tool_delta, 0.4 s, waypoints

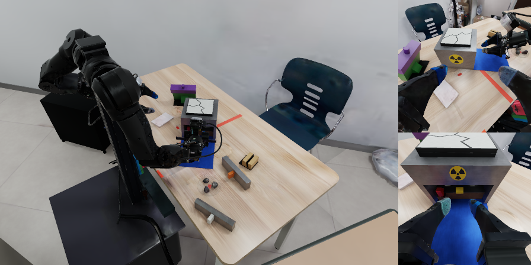R -6 752 813, 10 36 93, 99 0 -11, 33. L -194 647 881, 94 33 -2, -3 2 -100, 93. Camera 825, 0 68 73, 100 0 0

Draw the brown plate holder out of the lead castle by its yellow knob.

R501500505500500500501 L498501500500500500500
